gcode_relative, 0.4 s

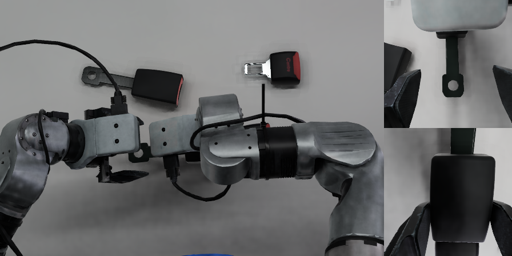R 246 -40 58, 0 0 -100, 100 0 0, 50. L 245 70 96, -2 -71 -70, -100 2 0, 67. Camera 88 10 964, 20 -2 -98, -10 -100 0

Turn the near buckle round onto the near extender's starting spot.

T1 G91 G1 X-0.4 Y0.4 Z0.3 A0.0 B0.0 C0.0 S34.1
T2 G91 G1 X0.0 Y0.0 Z0.0 A0.0 B0.0 C0.0 S67.8
